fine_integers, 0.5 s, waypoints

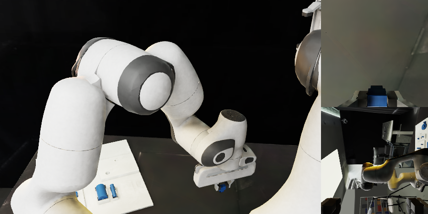R 401 -310 615, -40 91 -11, 4 -10 -99, 78. L 337 -147 109, 0 0 -100, 32 -95 0, 20. Camera -387 31 880, 84 3 -54, 4 -100 0
40130,-31032,61519,-16499,-3464,3152,7800,33732,-14716,10883,30975,5150,63,1993

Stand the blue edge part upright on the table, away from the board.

40105,-31034,61537,-16531,-3450,3181,7800,31895,-32796,6883,31446,-39,-132,1030
